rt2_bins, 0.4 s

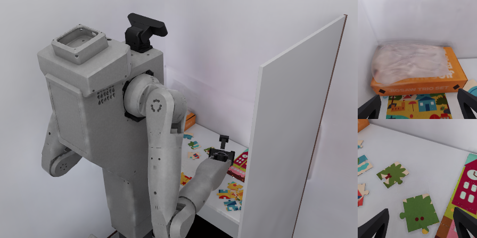R 426 -191 73, 73 43 -53, 47 -88 -5, 73. L 441 246 153, 93 0 -35, -1 -100 -2, 89. Camera -856 -979 1307, 64 52 -56, 64 -77 0

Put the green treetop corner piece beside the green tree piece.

0 126 135 118 126 135 148 47 128 128 128 128 128 128 2
